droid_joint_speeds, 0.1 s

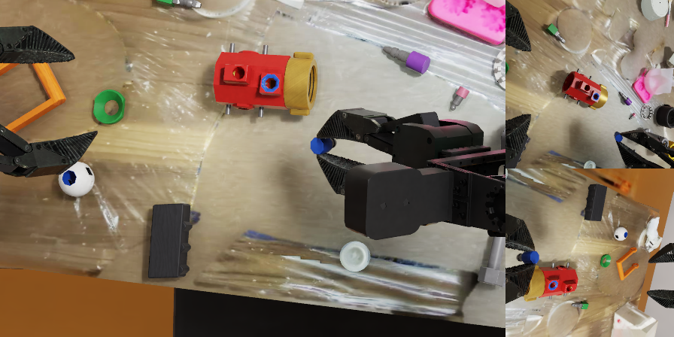R joints -74 -60 139 -117 -23 -4 -12, 235 -78 105, 22 74 -64, 96 -5 27, 15. L joints -17 77 -53 -135 40 37 -13, 280 150 151, 19 -54 -82, -94 -34 0, 77. Camera 146 -210 901, 8 25 -96, 2 -97 -25

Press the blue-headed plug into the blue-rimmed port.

[0.49, 0.17, -0.20, 0.50, -0.21, -0.77, -0.36, 1.00, 0.00, 0.00, 0.00, 0.00, 0.00, 0.00, 0.00, 0.18]
